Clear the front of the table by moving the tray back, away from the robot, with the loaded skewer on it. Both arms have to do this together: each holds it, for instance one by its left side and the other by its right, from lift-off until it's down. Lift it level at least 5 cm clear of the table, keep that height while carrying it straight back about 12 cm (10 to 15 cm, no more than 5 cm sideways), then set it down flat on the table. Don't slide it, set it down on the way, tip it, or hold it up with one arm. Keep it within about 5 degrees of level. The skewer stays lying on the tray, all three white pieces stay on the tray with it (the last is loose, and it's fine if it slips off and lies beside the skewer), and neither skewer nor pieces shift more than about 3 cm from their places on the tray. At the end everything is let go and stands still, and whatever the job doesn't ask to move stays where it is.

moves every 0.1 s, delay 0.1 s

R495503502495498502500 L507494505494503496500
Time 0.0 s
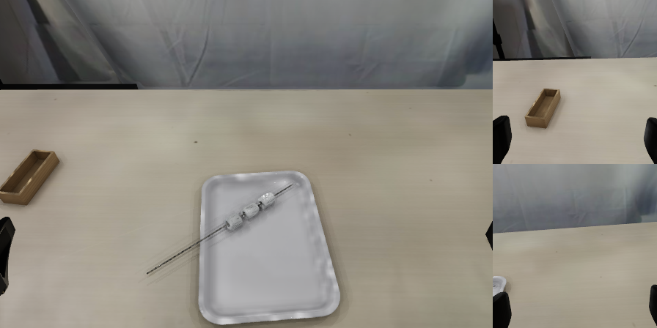C545 R576573295498523597600505501100 L422575298492517598599508506100

R490505504489495504500 L513489510489505491500
R480510507480492507490 L526482524480508485488
R472511510474490509490 L536480536473509480488
R466516512470489510488 L547488548469508480487
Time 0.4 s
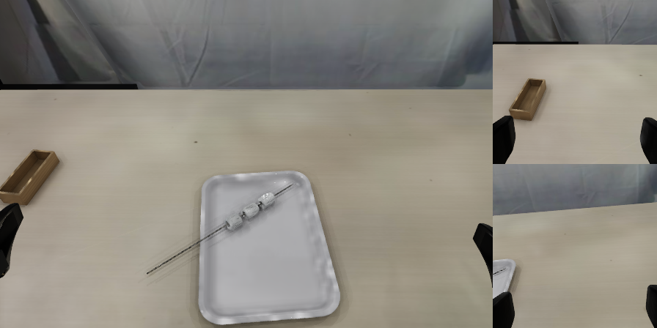C545 R571576296489541590599511507091 L429571305504537593600497497089

R462519513467490509492 L554498554467506481492
R460524511467491507489 L558515554468504485490
R460527510467492505492 L560526552469503489493
R460531507468494503490 L564538545470502492491
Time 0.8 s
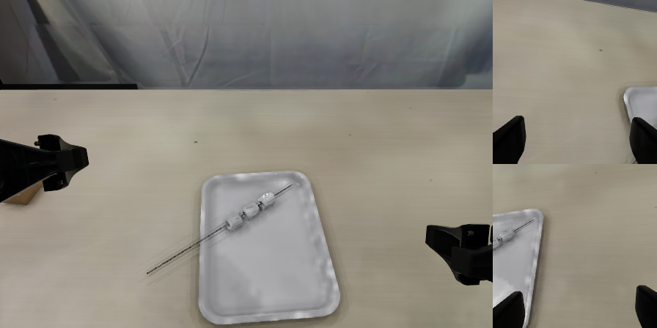C545 R558584300475571566597523512076 L447574324518567572598479495075

R459533505469494502493 L565546539471500494493
R460536501470495500495 L564553530474499497500
R461538499471496499500 L561558523476498498500
R467536496475497497500 L553555514480498500500
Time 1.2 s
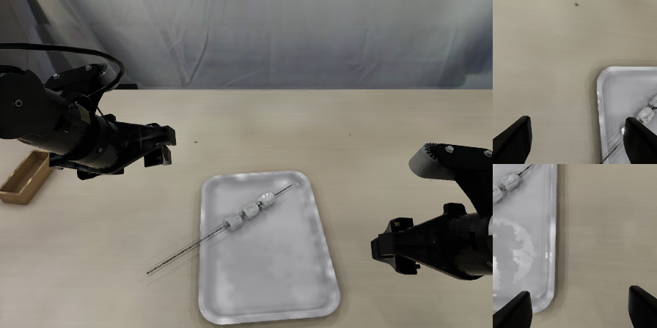C545 R545597301472589535596526510068 L468592336521585547597475501069

R472532494479498497500 L545550508483498501500
R480524494485499498500 L533537503487498500500
R486517496489499498500 L523526501491498500500
R492509498494500499500 L513512500495499500500
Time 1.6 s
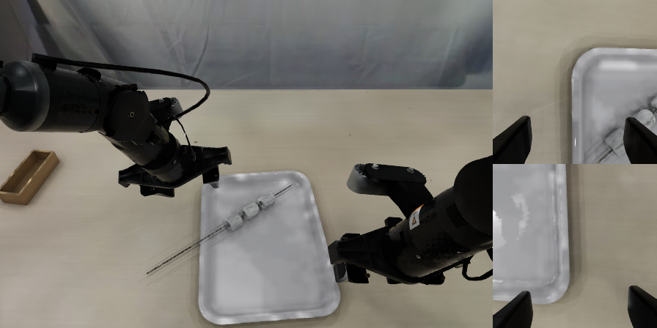C545 R538606299475596516597524507068 L480607338519592533597478506069

R495504499497500500500 L507504499
R498501499 L504500499
L503499499
L503499499
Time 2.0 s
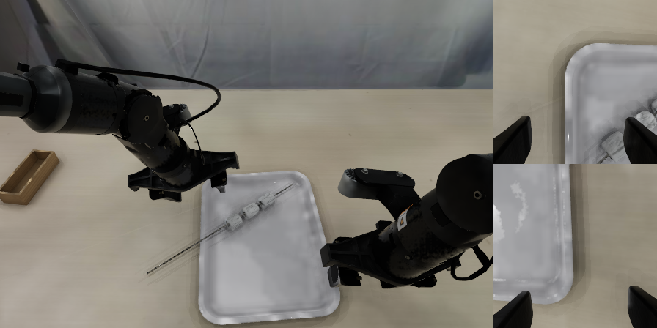C545 R537607298475596514597524507068 L481609338519593532597478506069

L503499499
L502499499
hold
hold
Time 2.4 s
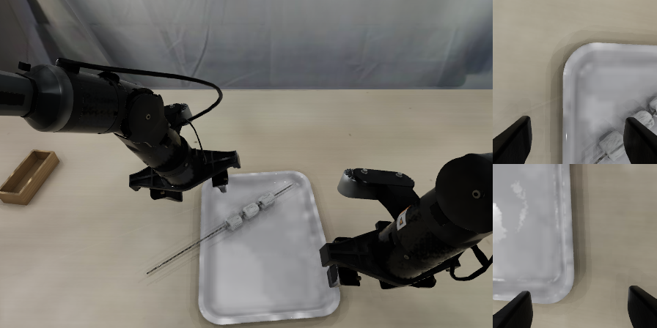C545 R537607298475596513597524507068 L481608338519593532597478507069

hold
hold
R493509507500500500478 L499508501500499499478
R487518513500500500478 L498516503500499499478
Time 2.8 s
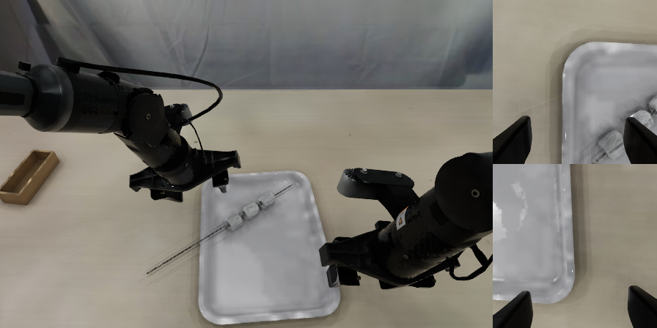C545 R537608298475596513597524506063 L482609338519593531597478507063

R484527518501500500479 L499526507500499500480
R484531521502500500489 L500533509500500500489
R488526518503499500495 L500529509501500500495
R491520513503499501500 L500522509
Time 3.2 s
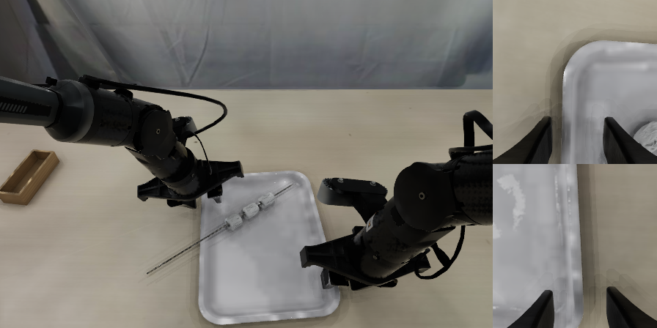C545 R532618303477597510597523505037 L483618339519593530597477509037

R494511509503499501500 L500512507
R496505506 L499506505
R498502504503500500493 L498502504501501500493
R499502503502500500493 L498501504501501500493
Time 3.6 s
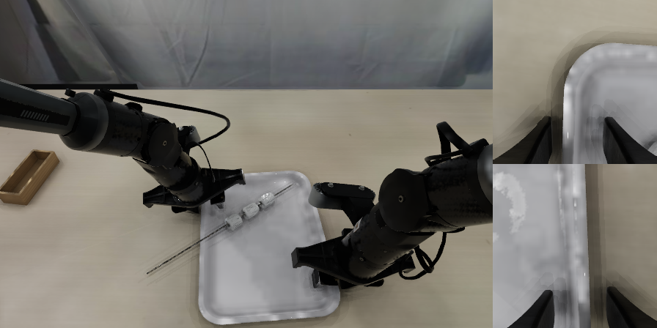C545 R531621304475596511597524506035 L483621340519593530597477509035

R500502502502500500493 L498501504501501500493
R500502501501500500495 L499501503
R500502501501499500492 L499501502501500500493
R501501500501499499494 L500501501501500500494
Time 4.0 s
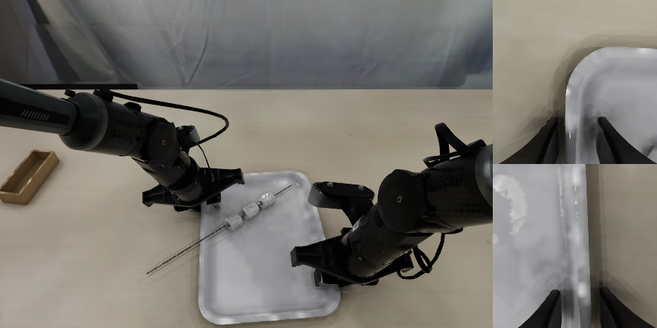C545 R530621305475596512597524506025 L483621341520593531597477508026

hold
hold
hold
hold
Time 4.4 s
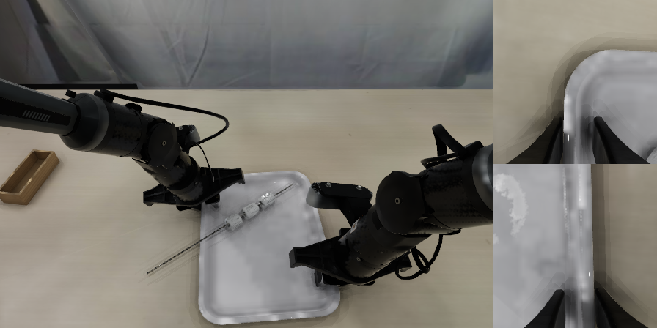C545 R530621305475596513597524507021 L483621341520593531597476508022

R501501500500500500495 L499500499500500501495
R501501500500500500495 L499501499500500501495
R501501500500500500493 L499501499500500500493
R501501499500500500495 L499501499500500500495
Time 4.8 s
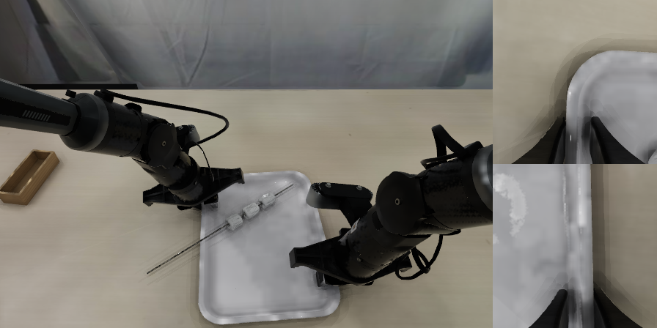C545 R530621305475596513597524507016 L483621342519593532597477508016

R500500500500500500494 L500501499500500500494
R500501500500500500494 L500501499499500500495
R500500500500500500486 L500500499500500500487
R500500500500500500486 L500500499500500500487
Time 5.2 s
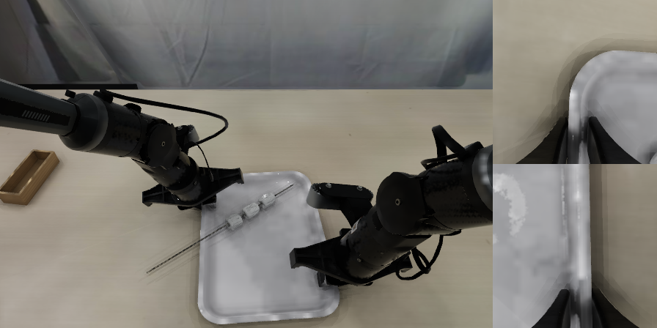C545 R530621305475596513597524506014 L482621342519593532597477509014

R500500500500500500487 L500500499500500500487
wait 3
R500496500 L501496499
R499492500 L501491499
R499480500 L501479499
R499468500 L501468499
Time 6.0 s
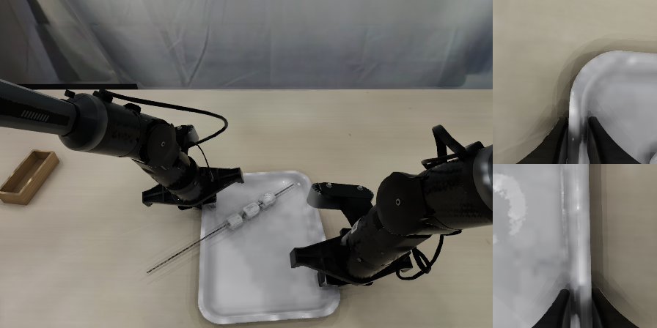C545 R530620305476596513597524506014 L483620342520592533597476509014

R498458500 L501458500
R499453502 L501453502
R499459503 L501458502
R499466503 L501465502
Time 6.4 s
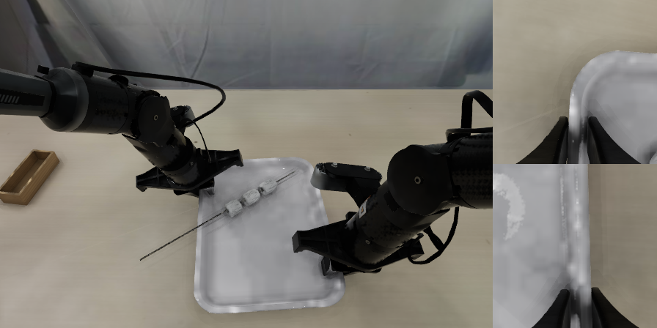C545 R530610305475596512597524505014 L482610341520593531597477509014

R499478502 L501477501
R500486502 L501485501
R500490502 L501490501
R499492502 L502491501
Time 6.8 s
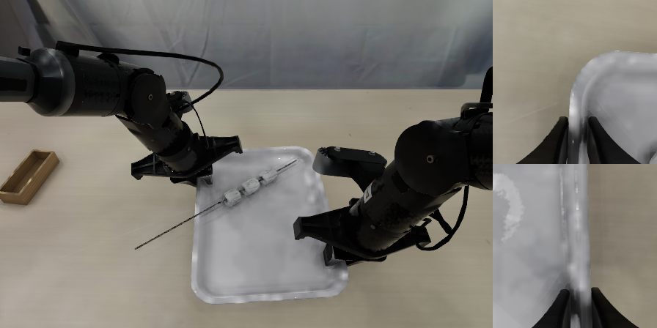C545 R530605305475596512597524505014 L482605341519593531597477509014

R499492503 L502491502
R499491503 L501491502
R499493503 L501493501
R499496502 L501496500
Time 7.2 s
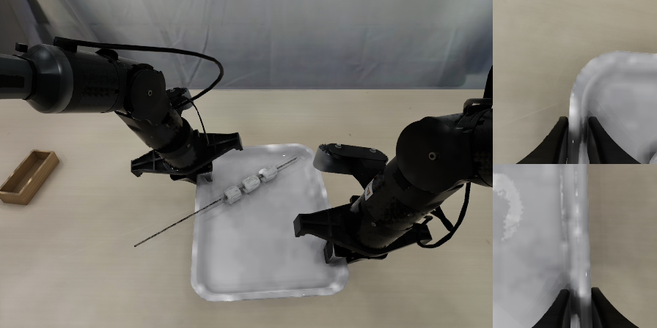C545 R530603305475596512597524505014 L482603342519593532597477509014

R500498501 L501498500
hold
hold
hold
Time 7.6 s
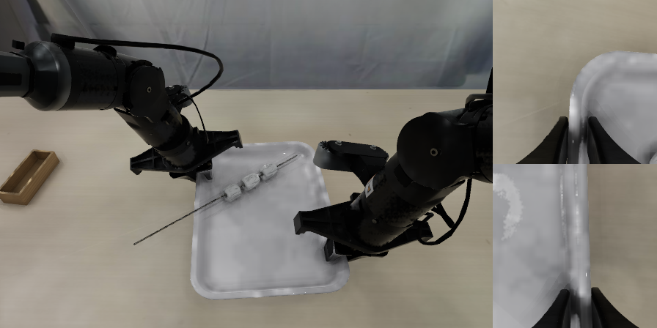C545 R530603305475596513597524505014 L482603342519593532597477509014

hold
R500500503 L501500503
R500500506 L501500506
R500500515 L501500515
R499501524 L501501523
R499502535 L500503534
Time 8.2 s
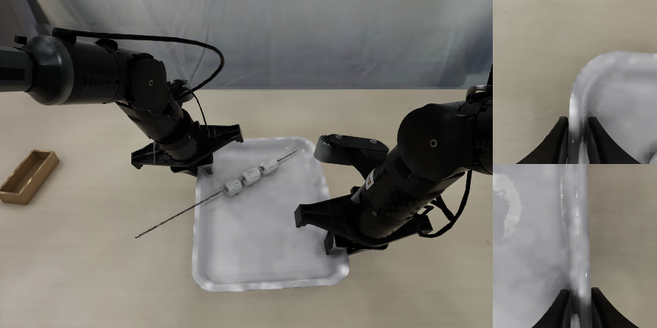C545 R530602308475596513597524505014 L483601345519593533597477509014

R499503541 L500504541
R499503544 L500505544
R498503544 L499505544
R498504539 L499506538
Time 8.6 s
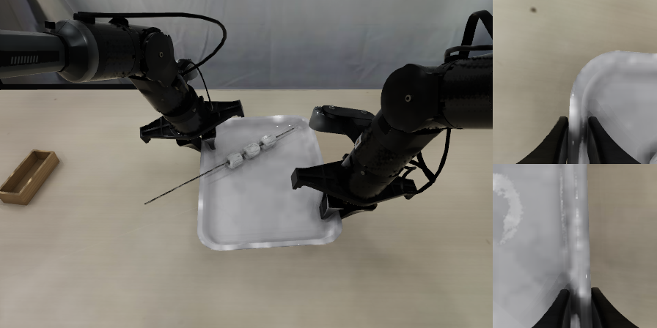C545 R531601323476596514597524506014 L483601360519592534597476509014

R498505533 L499506533
R498511523 L499512522
R498516514 L499517514
R498527506 L499529505
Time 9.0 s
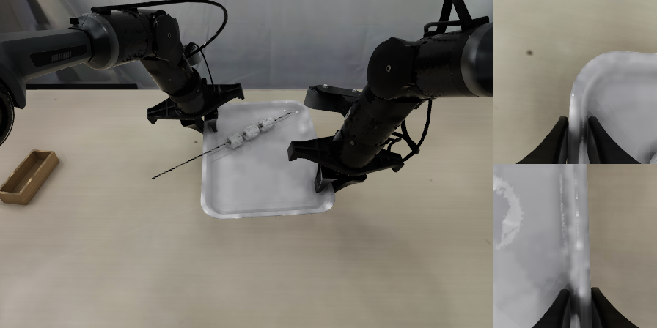C545 R531603335476596513597524506014 L483602371519592533597477509014

R498536502 L499537502
R498540501 L500540501
R499542499 L500542499
R499536499 L500536498
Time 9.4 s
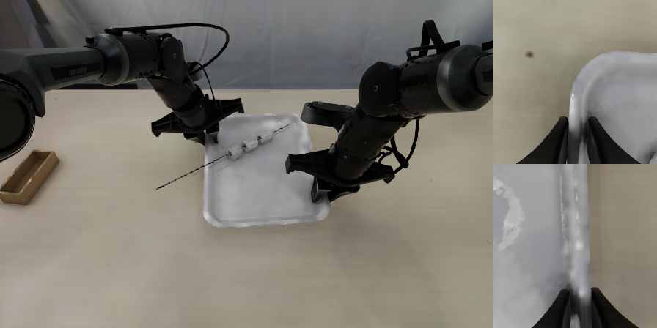C545 R530613336476596512597524506014 L482613372519593532597477510014

R499530498 L500529498
R499523498 L500522499
R499519498 L500519499
R499514498 L500514498
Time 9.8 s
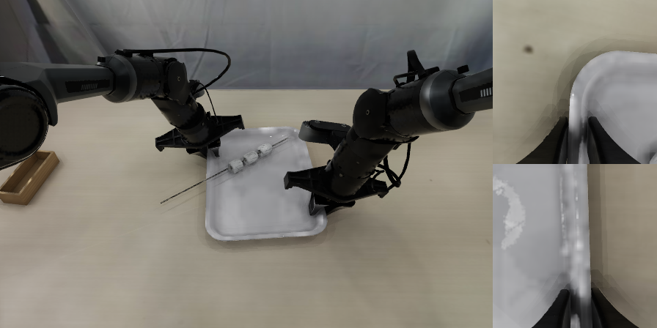C545 R530620336475596512597524506014 L482620372519593532597477510014

R499510498 L500510498
R499508498 L500508498
R499507498 L500507498
R499506498 L500506498
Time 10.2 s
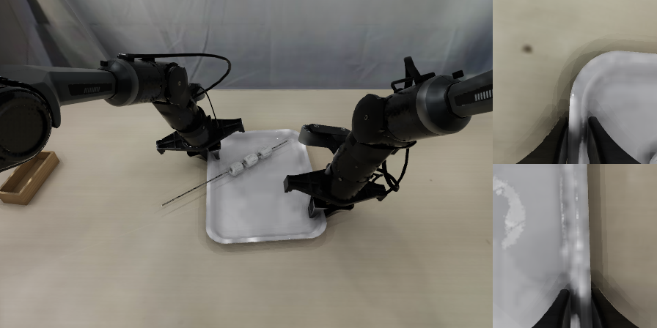C545 R530621335475596512597524506014 L482621372519593532597477510014

R500504499 L500505497
R500503499 L500504498
R500503499 L500504498
R500503499 L501503498
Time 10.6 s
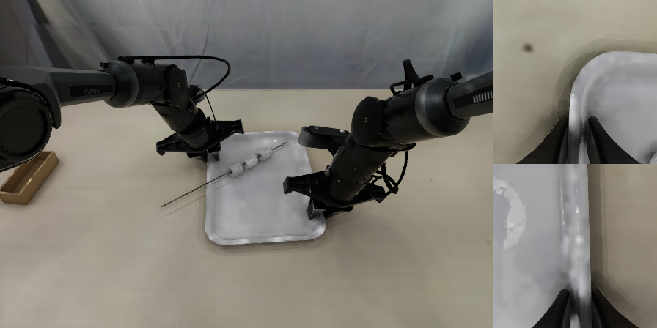C545 R530621335475596512597524506014 L482621372519593532597477510014

R500503499 L500503498
R500503499 L500502498
R500503499 L501502498
R501503499 L501502498
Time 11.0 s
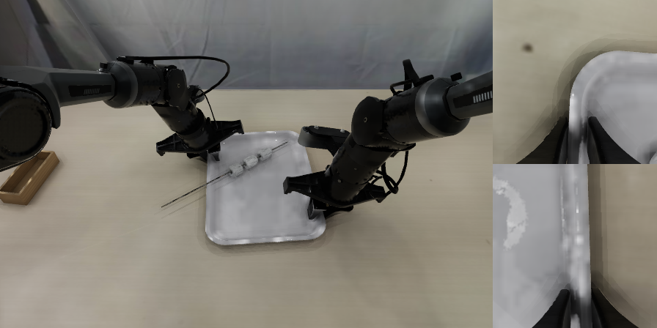C545 R530621335475596512597524506014 L482621372520593532597476510013

R501503499 L500502499
R500503499 L500502499
R500503499 L501502499
R500503499 L501502499
R501503499 L500501499
R501503499
R500503499
R500501500500500500505 L500501499500501501506
R500500500 L500500499
R499500500500500500508 L500499499500501500508
hold
R500500500500500500514 L500499499500500500514
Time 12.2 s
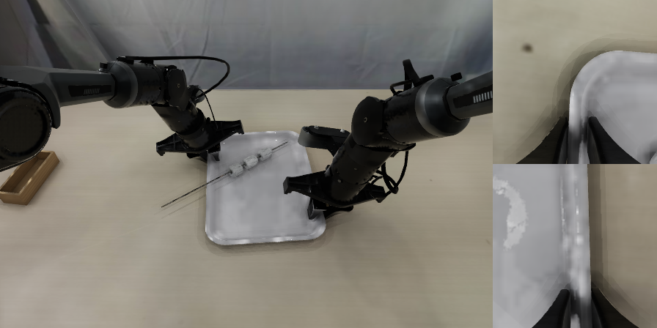C545 R530621335475596513597524506014 L482621372520593532597476509014

R499499500
L499498500
R503500499499502500495 L494498502499497500495
R503499499499502500504 L494498502499497500504
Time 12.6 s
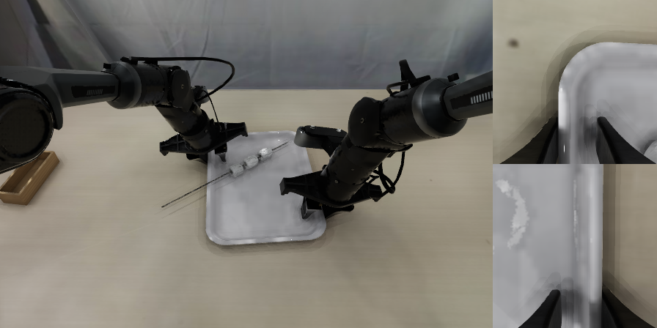C545 R529621335475596513597524508025 L484621371520593532597477506025

R503498499499502500506 L495497502500497499506
R502497499499502500512 L495495503500497499511
R502495498499501500508 L495494502500497499508
R502491497499501500505 L495490501500497499506
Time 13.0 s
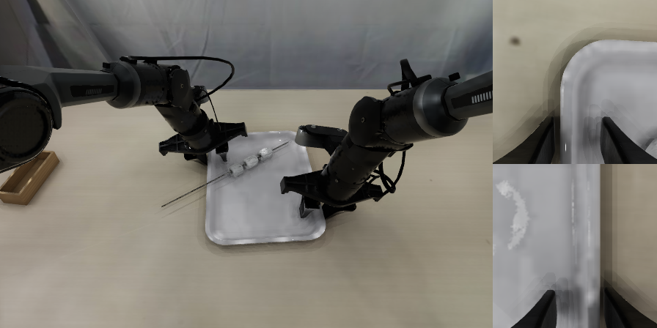C545 R529621336475596514597525507037 L484621370520593531597477506037

R503486496 L496485500500497499500
R504476493 L496476496501497499500
R505467491 L496466494502497499500
R507462487 L495460490503497499500
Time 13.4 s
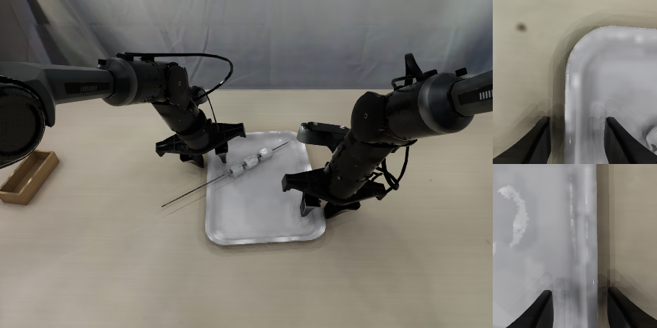C545 R530616334475596513597524506038 L483618367519594529597478506039

R509461482 L494458487503497498500
R510467480 L493463487503497498500
R509472481 L494468488503497499500
R506482487 L496478495502497499500
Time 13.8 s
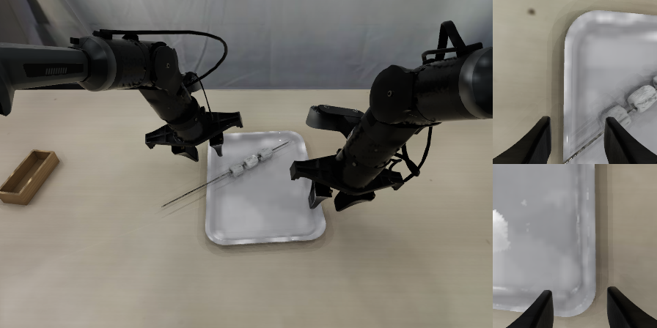C545 R532606329475596513597525506038 L482607360519594529597478506039

R504488493 L497485501502497499500
R503492496 L497489505503497498500
R502494497 L498490506503497498500
R502494497 L498490508503497498500
